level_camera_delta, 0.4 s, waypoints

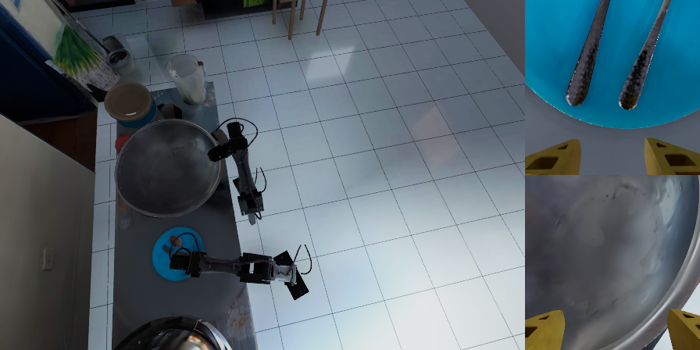R -223 1071 555, -70 69 16, 59 45 67, 64. L -307 1222 66, -26 96 9, 24 -3 97, 37. Camera 1302, 0 93 38, 100 0 0

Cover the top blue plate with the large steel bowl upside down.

R525530535489528521496 L560465450499475502510
